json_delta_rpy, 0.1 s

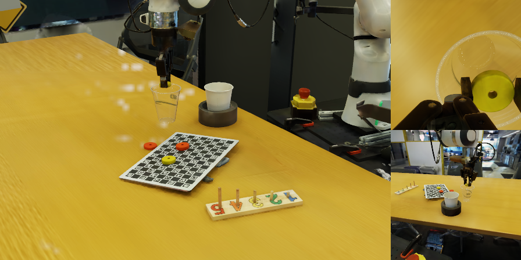R 595 -204 129, -1 1 -100, 51 86 0, 37. Camera 1057 1198 614, -34 -85 -40, -93 37 0

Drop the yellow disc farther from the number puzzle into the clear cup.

{"arm": {"position": {"x": 0.2, "y": 0.3, "z": -0.1}, "grip": 0.08}}
